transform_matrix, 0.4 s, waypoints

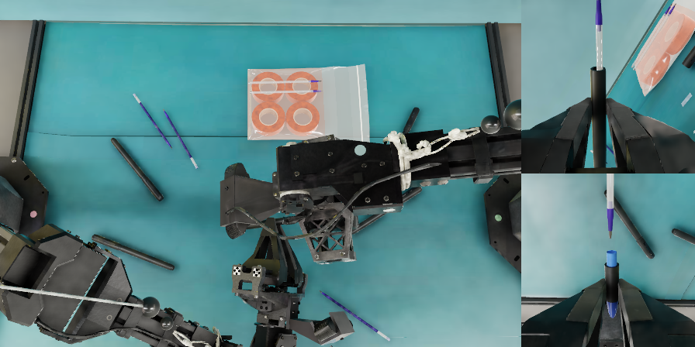R -18 -105 163, 3 -38 -92, 100 7 1, 6. L -31 -14 104, 99 -9 8, 3 -47 -88, 8. Camera -167 7 801, 30 0 -95, 1 -100 0
right matrix: -0.063 0.997 0.034 -0.018 0.920 0.072 -0.385 -0.105 -0.386 0.007 -0.922 0.163; gripper: 0.006
left matrix: -0.119 0.028 0.992 -0.031 -0.876 -0.474 -0.092 -0.014 0.468 -0.880 0.081 0.104; gripper: 0.008

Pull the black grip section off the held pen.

right matrix: -0.027 0.999 0.018 0.057 0.990 0.029 -0.142 -0.094 -0.142 0.014 -0.990 0.108; gripper: 0.000
left matrix: -0.121 0.022 0.992 -0.030 -0.942 -0.319 -0.108 0.001 0.314 -0.948 0.060 0.102; gripper: 0.000
